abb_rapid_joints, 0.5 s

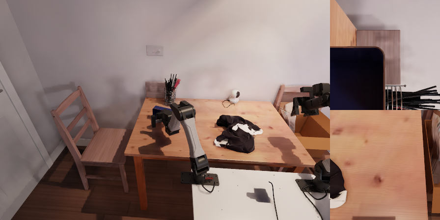R joints 1 73 71 -42 -1 -1, 335 -299 232, 72 2 -69, 3 -100 0, 74. L joints 29 130 57 72 4 -90, 519 524 110, 91 42 -1, 1 0 100, 1. Camera -601 446 852, 83 6 -55, 7 -100 0
T_ROB_R: MoveAbsJ [0.6,72.9,70.9,-41.7,-0.8,-0.8], vmax, fine, tool0;
T_ROB_R: g_MoveTo 73.9;
T_ROB_L: MoveAbsJ [29.0,130.3,57.5,72.1,3.9,-89.7], vmax, fine, tool0;
T_ROB_L: g_MoveTo 1.1;

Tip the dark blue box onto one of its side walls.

T_ROB_L: MoveAbsJ [29.0,130.3,57.3,71.3,4.1,-89.7], vmax, fine, tool0;
T_ROB_L: g_MoveTo 37.3;
